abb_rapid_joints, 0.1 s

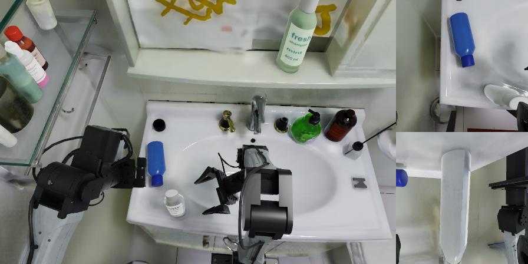R joints -1 102 53 -75 -58 51, 219 -104 104, -9 89 -44, -100 -10 0, 98. L joints -15 77 99 -83 -8 -15, 258 87 319, 48 -10 -87, -20 -98 0, 98. Camera -33 -81 940, 50 -5 -86, -15 -99 -4
T_ROB_R: MoveAbsJ [-0.8,102.1,52.9,-74.9,-58.1,51.3], vmax, fine, tool0;
T_ROB_R: g_MoveTo 98.2;
T_ROB_L: MoveAbsJ [-14.9,77.0,98.5,-83.4,-8.0,-14.5], vmax, fine, tool0;
T_ROB_L: g_MoveTo 98.2;

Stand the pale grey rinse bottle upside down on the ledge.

T_ROB_R: MoveAbsJ [-0.2,102.2,52.4,-73.8,-60.8,52.7], vmax, fine, tool0;
